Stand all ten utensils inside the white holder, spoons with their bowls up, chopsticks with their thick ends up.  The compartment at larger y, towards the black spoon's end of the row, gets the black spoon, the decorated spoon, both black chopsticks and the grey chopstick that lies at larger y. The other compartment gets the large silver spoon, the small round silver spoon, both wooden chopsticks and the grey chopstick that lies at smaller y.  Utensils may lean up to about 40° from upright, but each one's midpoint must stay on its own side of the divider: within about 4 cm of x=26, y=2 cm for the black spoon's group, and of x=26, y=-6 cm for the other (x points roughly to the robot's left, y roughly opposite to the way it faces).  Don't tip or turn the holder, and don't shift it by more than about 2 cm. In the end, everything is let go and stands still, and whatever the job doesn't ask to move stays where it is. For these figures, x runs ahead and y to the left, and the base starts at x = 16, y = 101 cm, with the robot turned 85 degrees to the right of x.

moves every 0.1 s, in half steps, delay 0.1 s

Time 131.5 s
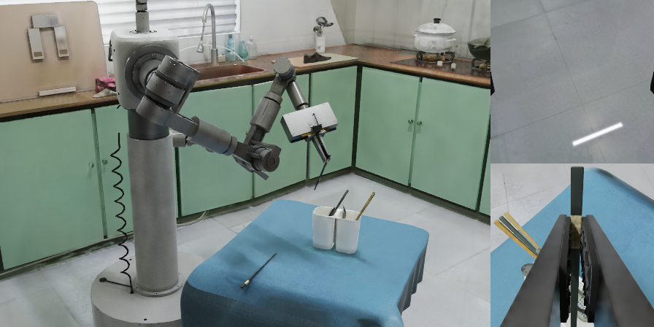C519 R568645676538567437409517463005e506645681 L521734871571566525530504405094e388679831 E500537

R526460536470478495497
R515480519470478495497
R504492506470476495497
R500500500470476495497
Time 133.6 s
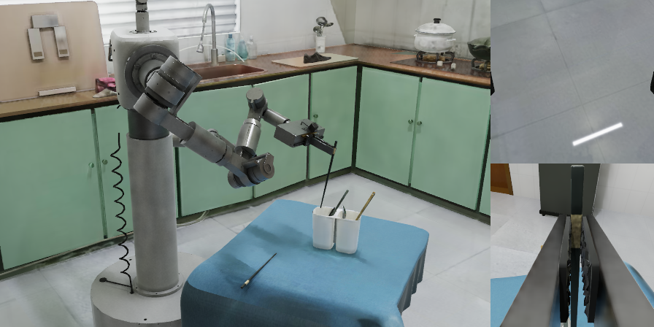C519 R573642683572524434434494425005e499658669 L521734871571566525530504405094e388679831 E500537

R500524500
R498524499
R497526501
R498526499
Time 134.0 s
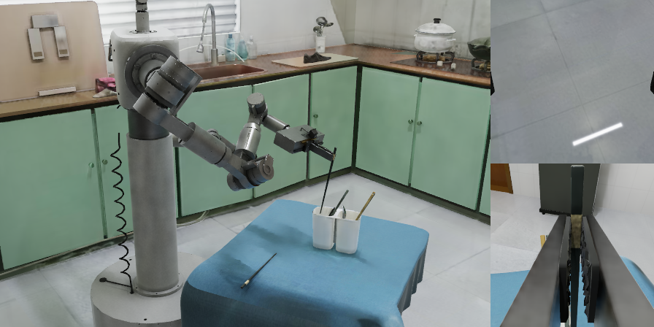C519 R573648683572524434434494425005e499660667 L521734871571566525530504405094e388679831 E500537

R498524499
R499524502
R499526502
R498526499e502502492
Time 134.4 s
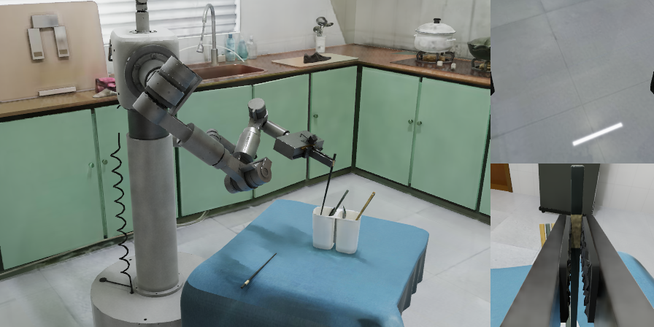C519 R572653683571524434434494426005e497661666 L521734871571566525530504405094e388679831 E500537

R498526499e502502492
R500524500
R497524501
R497526501
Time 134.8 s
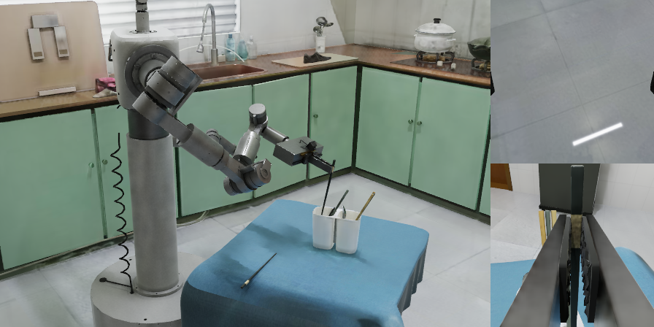C519 R572658683572524434434494426005e496662665 L521734871571566525530504405094e388679831 E500537

R500526500
R500524500
R497524501
R497526501
